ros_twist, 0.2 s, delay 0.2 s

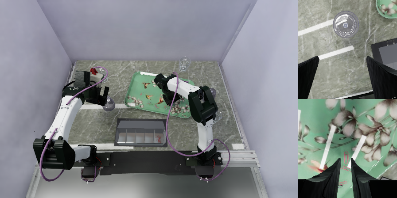R 343 -144 30, 15 -37 -92, -92 -39 0, 18. L 290 276 168, 54 -16 -83, -29 -96 -1, 86. Camera -178 6 948, 52 -1 -86, -1 -100 1

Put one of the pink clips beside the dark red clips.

right_twist: {linear: {x: 0.001, y: 0.002, z: 0.001}, angular: {x: 0.00, y: -0.01, z: -0.01}}
right_gripper: {position: 0.018}
left_twist: {linear: {x: 0.000, y: 0.000, z: 0.000}, angular: {x: 0.00, y: 0.00, z: 0.00}}
left_gripper: {position: 0.086}
